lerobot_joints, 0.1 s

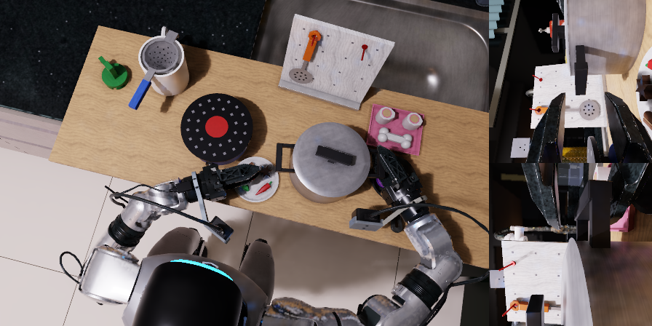R joints -21 -66 -3 36 -20 -70 19, 341 -232 86, 73 67 -9, -7 -6 -100, 36. L joints -2 18 -14 -38 54 -26 -33, 242 -18 82, 54 -84 -1, 0 1 -100, 34. Camera 66 -52 848, 24 7 -97, 29 -96 0
{"right_j1.pos": -21.5, "right_j2.pos": -66.2, "right_j3.pos": -3.4, "right_j4.pos": 35.7, "right_j5.pos": -19.7, "right_j6.pos": -69.7, "right_j7.pos": 19.2, "right_grip.pos": 46, "left_j1.pos": -2.0, "left_j2.pos": 18.2, "left_j3.pos": -14.1, "left_j4.pos": -37.8, "left_j5.pos": 53.7, "left_j6.pos": -26.3, "left_j7.pos": -33.1, "left_grip.pos": 44}

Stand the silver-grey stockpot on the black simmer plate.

{"right_j1.pos": -21.5, "right_j2.pos": -66.2, "right_j3.pos": -3.4, "right_j4.pos": 35.7, "right_j5.pos": -19.7, "right_j6.pos": -69.7, "right_j7.pos": 19.2, "right_grip.pos": 47, "left_j1.pos": -2.0, "left_j2.pos": 17.9, "left_j3.pos": -14.4, "left_j4.pos": -37.6, "left_j5.pos": 53.9, "left_j6.pos": -26.3, "left_j7.pos": -33.0, "left_grip.pos": 45}
